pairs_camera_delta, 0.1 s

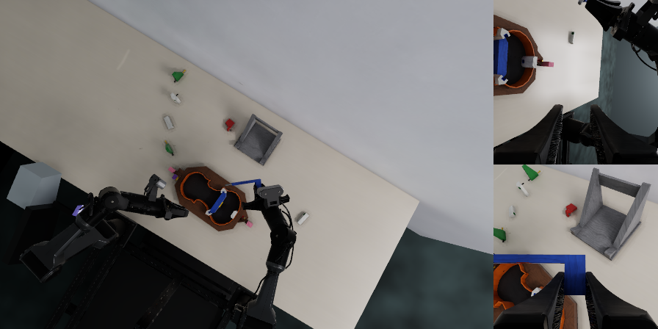R 44 83 1096, -30 -59 75, 95 -12 28, 20. L -209 151 1011, 83 24 51, 49 15 -86, 29. Camera 1314, -1 -8 -100

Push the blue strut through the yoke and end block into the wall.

R: position x=-34 y=+13 z=-11 rotation rx=+1.8 ry=-2.0 rz=-3.8 grip=-20 | L: grip=-1
